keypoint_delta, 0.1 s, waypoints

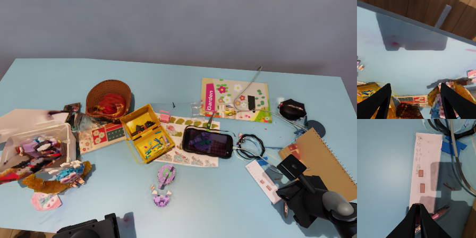R 277 543 86, -25 91 32, 80 1 59, 5. L -166 497 6, -9 94 33, -96 0 -27, 58. Camera 597, 1 87 49, 100 -1 0

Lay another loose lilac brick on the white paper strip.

R499505504506501502499500497 L500500500496500501505500501
